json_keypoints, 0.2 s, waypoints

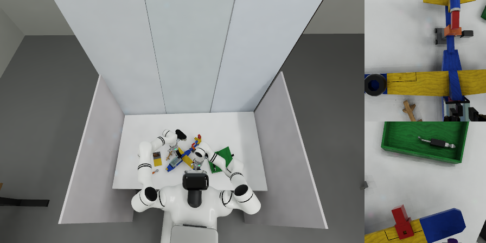R 229 -31 116, -15 8 -99, -93 -36 11, 12. L 346 100 112, -13 -12 -98, -74 -65 18, 23. Camera -90 41 1522, 46 2 -89, 0 -100 -2
{"right": {"points": [247.1, -40.8, 234.4, 244.3, -25.3, 114.3, 214.4, -37.1, 117.8]}, "left": {"points": [361.0, 114.7, 230.2, 329.6, 85.9, 115.9, 361.6, 114.0, 108.3]}}

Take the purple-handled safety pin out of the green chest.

{"right": {"points": [206.3, 1.7, 182.1, 209.6, 6.7, 61.8, 189.8, 4.0, 62.8]}, "left": {"points": [361.8, 114.6, 230.0, 329.6, 86.0, 115.9, 362.0, 114.6, 108.0]}}
